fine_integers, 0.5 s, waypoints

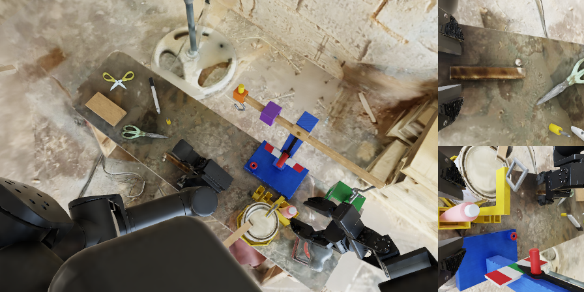R 378 -99 163, 8 71 -70, 99 -11 0, 52. L 310 270 17, -2 49 -87, 100 0 -2, 43. Camera 148 18 995, 29 21 -93, 58 -81 0
37805,-9943,16298,-18631,-16624,-7829,5215,30965,27003,1686,-19277,-19226,-4901,4298

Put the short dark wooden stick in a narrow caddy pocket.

37811,-10752,17172,-18646,-16631,-7860,5336,31243,26956,1597,-19273,-19266,-5010,4252
